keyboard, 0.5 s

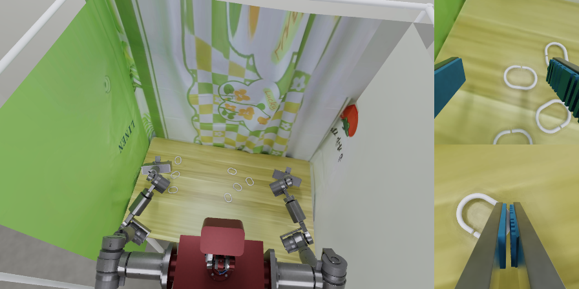R 413 1320 640, 21 83 51, 92 0 -38, 3. L -300 1259 682, -6 77 64, 99 -1 10, 73. Camera 1341, 1 84 54, 100 -1 0

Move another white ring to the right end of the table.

R> a3 r14 w1 z20
